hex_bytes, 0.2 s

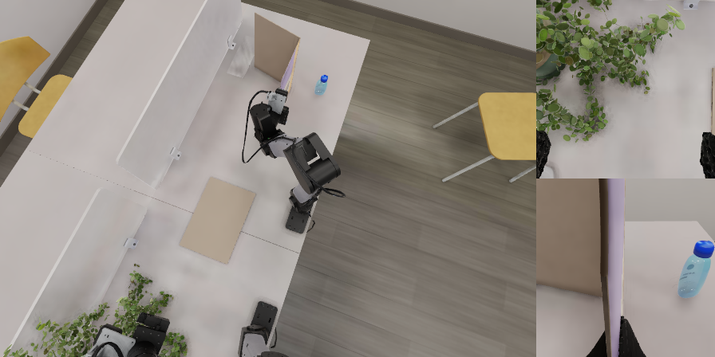R 47 913 581, 34 23 91, 93 2 -35, 2. L -300 752 -168, -43 89 16, 35 0 94, 94. Camera 1059, 0 96 29, 100 0 0

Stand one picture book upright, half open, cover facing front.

77B8147DC7FB8197C1FFF800800800800800800000
